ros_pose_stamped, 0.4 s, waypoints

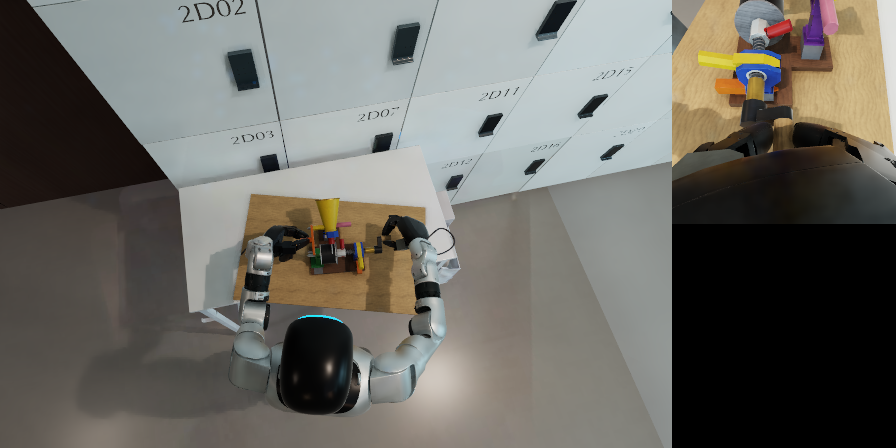R 382 -145 82, -10 71 -70, 98 17 4, 14, tips -26 75 134, -25 95 125, -55 42 57. L 346 76 115, 18 -98 -3, 74 15 -66, 13, tips 24 71 127, 29 93 125, 56 43 50. Camera -14 -21 1181, 36 2 -93, 8 -100 1
right_pose: {position: {x: 0.3824, y: -0.1454, z: 0.0824}, orientation: {x: -0.587, y: -0.710, z: -0.264, w: 0.285}}
right_gripper: {position: 0.0144}
right_thumb: {thumb_x: -0.0260, thumb_y: 0.0747, thumb_z: 0.1335}
right_index: {index_x: -0.0253, index_y: 0.0949, index_z: 0.1255}
right_middle: {middle_x: -0.0554, middle_y: 0.0418, middle_z: 0.0568}
left_pose: {position: {x: 0.3458, y: 0.0755, z: 0.1149}, orientation: {x: 0.238, y: 0.677, z: -0.605, w: 0.344}}
left_gripper: {position: 0.0133}
left_thumb: {thumb_x: 0.0243, thumb_y: 0.0708, thumb_z: 0.1267}
left_index: {index_x: 0.0292, index_y: 0.0933, index_z: 0.1249}
left_middle: {middle_x: 0.0563, middle_y: 0.0426, middle_z: 0.0500}

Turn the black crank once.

right_pose: {position: {x: 0.3822, y: -0.1466, z: 0.0811}, orientation: {x: -0.588, y: -0.712, z: -0.262, w: 0.280}}
right_gripper: {position: 0.0300}
right_thumb: {thumb_x: -0.0263, thumb_y: 0.0727, thumb_z: 0.1341}
right_index: {index_x: -0.0259, index_y: 0.0968, index_z: 0.1260}
right_middle: {middle_x: -0.0554, middle_y: 0.0418, middle_z: 0.0567}
left_pose: {position: {x: 0.3458, y: 0.0759, z: 0.1149}, orientation: {x: 0.237, y: 0.678, z: -0.605, w: 0.344}}
left_gripper: {position: 0.0289}
left_thumb: {thumb_x: 0.0249, thumb_y: 0.0688, thumb_z: 0.1272}
left_index: {index_x: 0.0298, index_y: 0.0954, index_z: 0.1256}
